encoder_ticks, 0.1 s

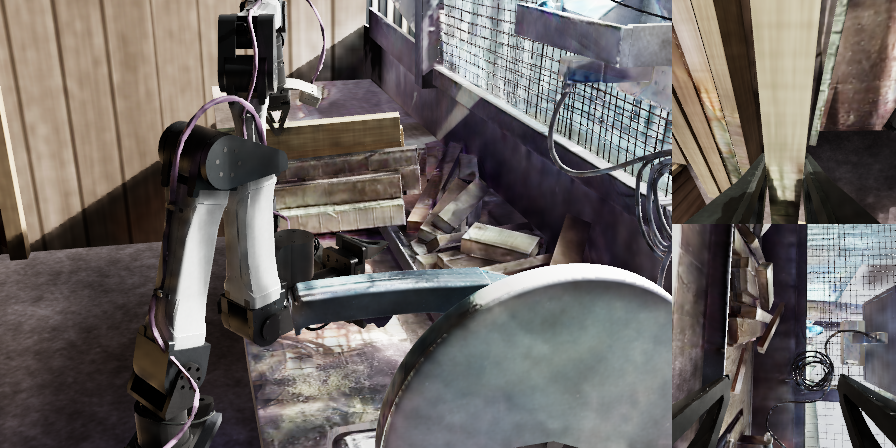R joints 56 107 17 87 6 -91, 236 89 146, 64 76 -5, 2 5 100, 82. L joints 97 89 92 -84 3 85, -27 527 247, 4 16 -99, 21 -97 -15, 26. Camera 337 -938 665, -15 91 -39, 99 16 0
2689,3260,2237,3037,2120,1018,82,3149,3065,3096,1098,2082,3010,26

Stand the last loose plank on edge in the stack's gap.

2688,3260,2238,3057,2119,1018,82,3149,3063,3100,1117,2103,3005,0
